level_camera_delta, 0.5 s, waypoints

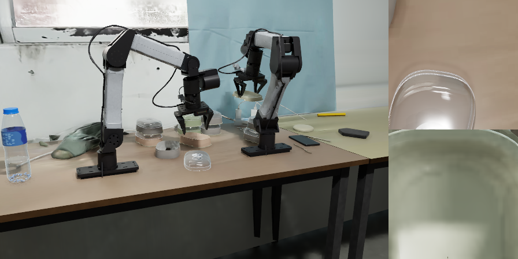R 234 219 1506, -10 96 24, 85 -4 52, 88. L 2 312 1251, 7 98 20, 95 -13 29, 85. Camera 429, 0 25 97, 100 0 0

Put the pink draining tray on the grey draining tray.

R500500500500500500495 L494512575496472507482
